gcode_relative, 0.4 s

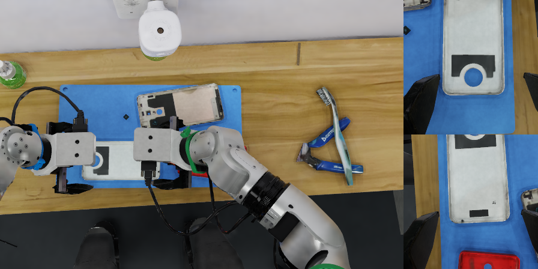R 249 35 40, -2 56 -83, 100 -1 -3, 79. L 240 151 39, -1 -55 -83, -100 -4 4, 80. Camera 144 9 864, 18 -6 -98, 1 -100 6

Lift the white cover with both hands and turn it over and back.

T1 G91 G1 X0.1 Y1.5 Z-0.2 A0.4 B0.5 C0.5 S79.5
T2 G91 G1 X0.6 Y-0.6 Z0.1 A-0.1 B0.1 C-0.1 S79.7
